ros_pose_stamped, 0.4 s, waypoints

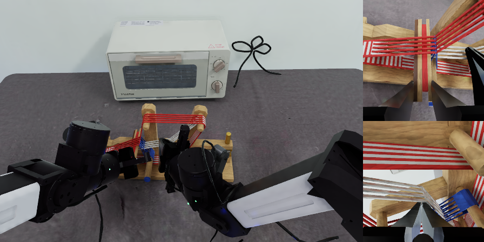R 406 61 124, 90 42 -14, -25 23 -94, 0. L 358 135 109, 69 -32 -66, -7 -92 37, 21. Camera -38 32 606, 73 -3 -69, -3 -100 0
right_pose: {position: {x: 0.4063, y: 0.0611, z: 0.1239}, orientation: {x: -0.565, y: 0.499, z: -0.261, w: 0.603}}
right_gripper: {position: 0.0000}
left_pose: {position: {x: 0.3579, y: 0.1346, z: 0.1095}, orientation: {x: 0.909, y: 0.038, z: 0.369, w: 0.190}}
left_gripper: {position: 0.0210}

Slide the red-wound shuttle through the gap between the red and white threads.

right_pose: {position: {x: 0.4063, y: 0.0613, z: 0.1242}, orientation: {x: -0.565, y: 0.499, z: -0.261, w: 0.604}}
left_pose: {position: {x: 0.3696, y: 0.1330, z: 0.1093}, orientation: {x: 0.909, y: 0.036, z: 0.370, w: 0.190}}
left_gripper: {position: 0.0093}
